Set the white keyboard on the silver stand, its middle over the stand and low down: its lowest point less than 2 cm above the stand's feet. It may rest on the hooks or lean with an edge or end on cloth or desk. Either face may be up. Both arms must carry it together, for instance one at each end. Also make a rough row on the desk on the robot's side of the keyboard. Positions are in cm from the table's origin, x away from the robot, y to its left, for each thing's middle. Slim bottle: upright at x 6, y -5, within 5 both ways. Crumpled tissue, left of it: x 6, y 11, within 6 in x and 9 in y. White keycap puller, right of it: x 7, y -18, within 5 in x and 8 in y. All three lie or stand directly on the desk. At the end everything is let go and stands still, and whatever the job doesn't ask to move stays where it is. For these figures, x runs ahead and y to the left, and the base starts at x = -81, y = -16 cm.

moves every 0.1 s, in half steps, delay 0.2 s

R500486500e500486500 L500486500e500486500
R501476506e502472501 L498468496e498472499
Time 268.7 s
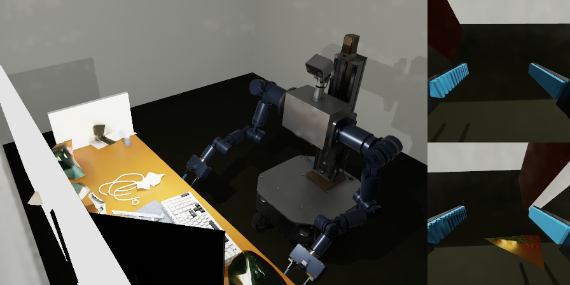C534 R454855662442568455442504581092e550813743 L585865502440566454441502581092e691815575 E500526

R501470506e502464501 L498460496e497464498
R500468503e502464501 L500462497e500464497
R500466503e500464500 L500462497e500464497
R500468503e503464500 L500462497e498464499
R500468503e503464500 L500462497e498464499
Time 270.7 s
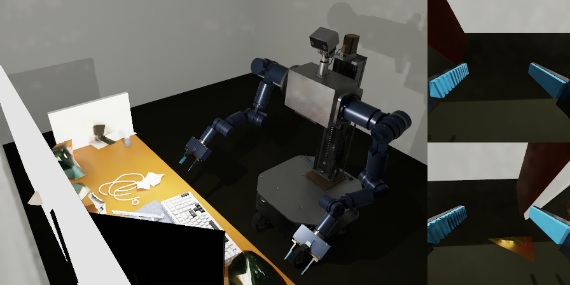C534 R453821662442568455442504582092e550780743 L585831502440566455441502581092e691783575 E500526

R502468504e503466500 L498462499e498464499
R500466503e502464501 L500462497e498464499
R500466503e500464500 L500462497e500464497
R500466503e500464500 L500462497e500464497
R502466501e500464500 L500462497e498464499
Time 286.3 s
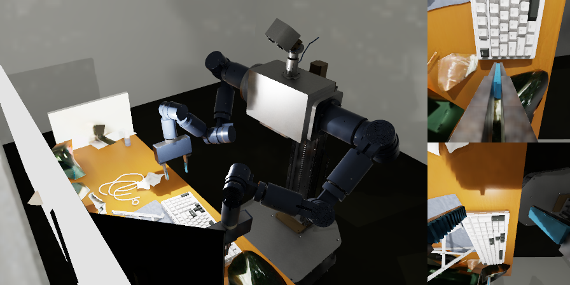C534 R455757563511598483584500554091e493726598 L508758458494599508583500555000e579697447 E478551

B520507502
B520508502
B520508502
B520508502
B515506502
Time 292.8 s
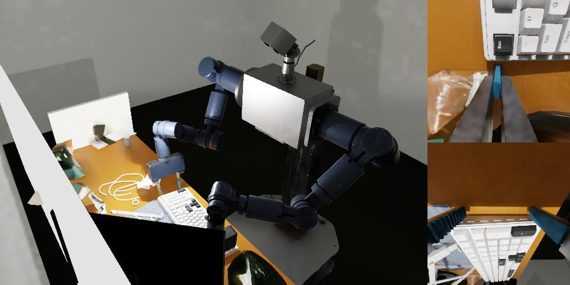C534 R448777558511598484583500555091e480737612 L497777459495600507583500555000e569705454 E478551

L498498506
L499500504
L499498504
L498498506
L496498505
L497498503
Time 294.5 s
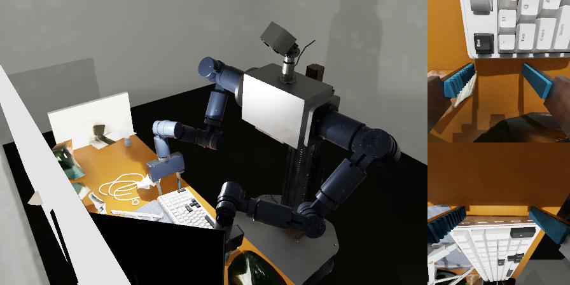C534 R448777559511598483583500556091e480738613 L502777462491599512584501554087e577712451 E478551

Re490500511 L522502514506500502500
Re489500513 L524502515506500502500
L524502515505500504500
L511502517
L500502517
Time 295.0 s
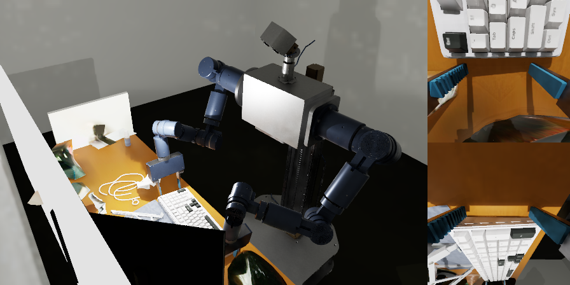C534 R447777559511598483583500556091e479738614 L508777466489598517584500554092e582717450 E478551

R504498495 L495498513
R507496492 L494496511
R504498495 L495496507
R501498496 L499498504
L499498504
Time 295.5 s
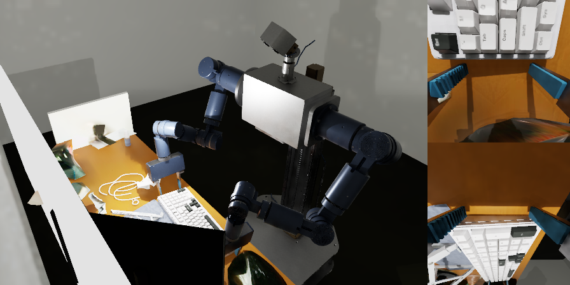C534 R448777559511598483583500555091e479738614 L509778467489598516583500555092e584719451 E478551

L499498504
L499498504
L497498503
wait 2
R503500497500502500500 L499498504
R503500497 L499498504
R504488495 L496488505
R502476494 L496476505
R500468494496500505500 L496468505499502504500
R500466494493500508500 L496464505497502509500
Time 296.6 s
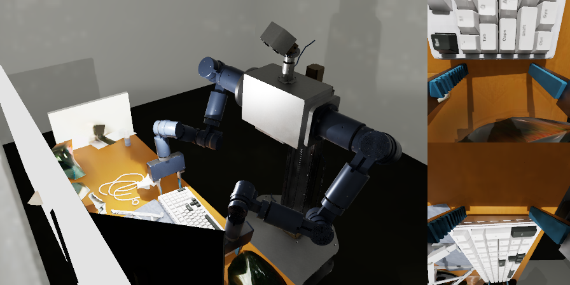C534 R448775559511598484583500555091e479738614 L509776468490598516583499555092e584719451 E478551

R497470490488500515500 L494470504490500516500
R495476490484500520500e509512533 L493476502486500522500
R493478491483498524500e512514543 L495478502485500524500
R494478492483498524500 L495478502485500524500
R496482492485498518500 L494482504488500521500e525534526
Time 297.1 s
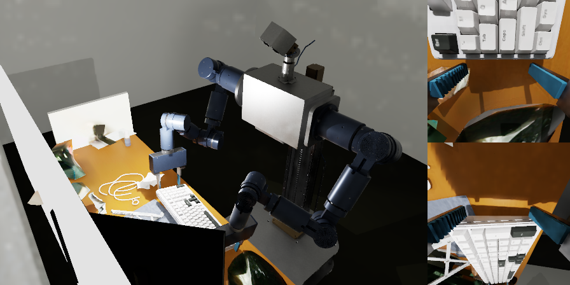C534 R446768558495597475582518555091e481739617 L508768467475597505582518555092e588722450 E478551

R498486493486498514500 L496484505490500516500e520534533
R500490494493500508500 L498492506495500509500
R502496494 L498498506
R504498495 L496498505
R504498495 L496498505
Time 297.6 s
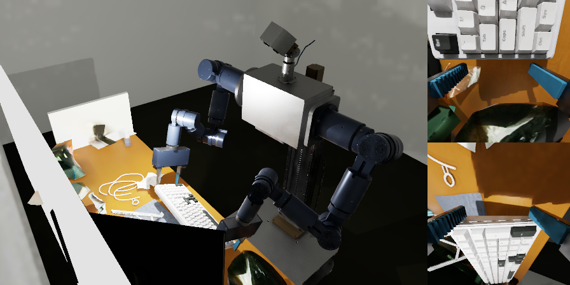C534 R445765558485593467578532553091e484741623 L507765467464593497578531554092e592728453 E478551

R504498495 L498498506
R504498495 L496496505
R504498495 L496498505
R503498492 L498498506
R503498492 L498498506
R504498495 L496496505
R504498495 L496496505
R504498495 L498498506
R488490485495498502500 L484490497499502504500
R473482475494496506500 L472482490497500508500
R458474464490498509500 L459474483493500513500
R447470458489496513500 L451470476491500514500e483498517
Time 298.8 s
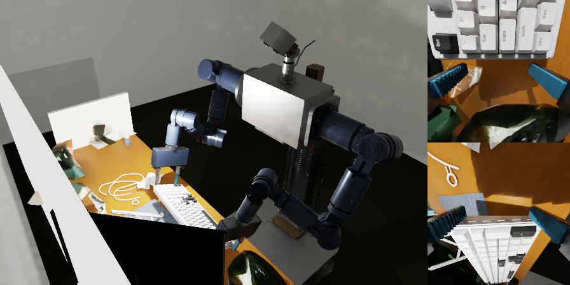C534 R442764556483592465577534554091e482741622 L505764466463593496577534554092e591727454 E478551

R438468455486496514500 L442466471490500516500e479496522
R434468453486496514500 L435468473490498518500
R433470451486498514500 L434472470488498517500
R433474451486498516500 L433472468488500517500
R439480457486498514500 L440478472490500516500
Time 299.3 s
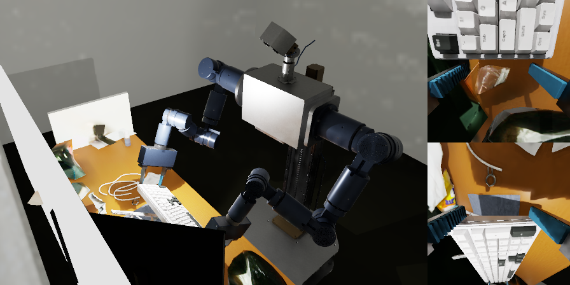C534 R424756545472585456570550552091e475738621 L490757457451586486570549552092e587726456 E478551

R446484462489498513500 L447484477491500514500e488500517
R468510472493498508500e506502502 L464512487493502508500e500512523
R488538485e521510512 L482538498498502506500
R501540492 L492540504
R504530495 L496530505
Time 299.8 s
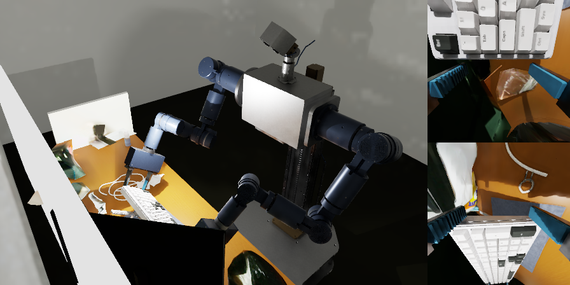C534 R412758538464579450564560548091e472738621 L479758450443579479564559549092e586725458 E478551

R504522495 L499520504
R503516497 L499516502e507510515
R503508497 L499508502e503508516
R503500497 L499500504
R502498494 L498498506
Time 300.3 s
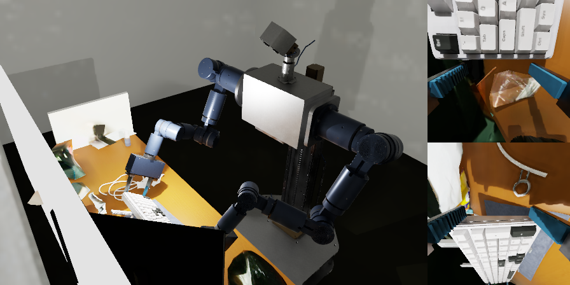C534 R412764538465579450564560548091e475739624 L479764450442579480564560549092e588728460 E478551

R504498495 L496498505
R503498497 L499498504
R503498497 L499498504
R504498495 L497498503
R504498495 L497498503
R504498495 L499498504
R504498495 L499498504
R497498503 L503498497
R492498512 L508498490
R490494518 L512494489
R490494522 L516492491
R493488544499504497500 L525476502
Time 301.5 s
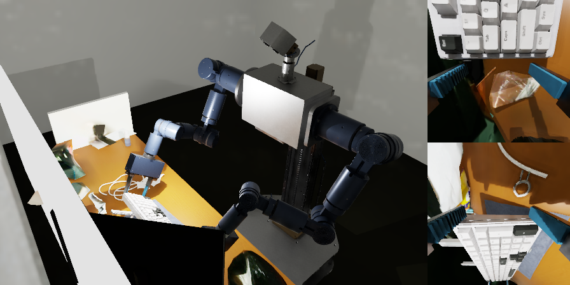C534 R412762539465578448563561549091e474739625 L480762450441578481564560547092e590729460 E478551

R496482566500508494500 L531460515
R509494565503520484500 L551450531
R520506556504534476500 L567444543e513520528
R527510550506536472500 L576450548e515524537
R526510552506536472500 L580454551
